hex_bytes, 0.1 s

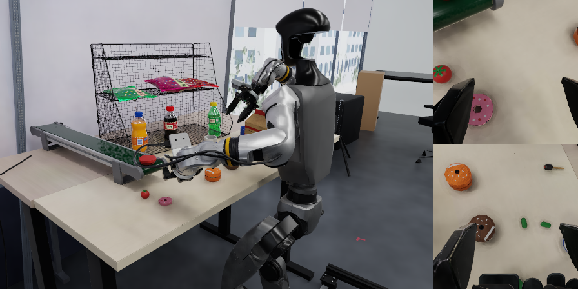R 62 269 1117, -62 75 -25, -52 -14 84, 70. L -98 365 830, -24 57 79, 95 -3 31, 69. Camera 443, 0 32 95, 100 -1 0

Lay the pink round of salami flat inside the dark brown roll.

7D27958E58836EA7BD2527AF7877D282E84380E255
